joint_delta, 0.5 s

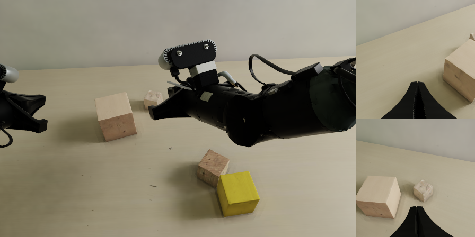R joints 43 105 -48 23 -24 -10, 368 -8 172, 75 47 -47, 49 -87 -9, 0. L joints 7 94 -26 34 -36 -7, 376 272 150, 84 -23 -48, -35 -92 -16, 0. Camera 12 -21 482, 68 1 -73, -1 -100 -2

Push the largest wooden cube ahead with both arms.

R567596454536443469500 L504609482549411491500
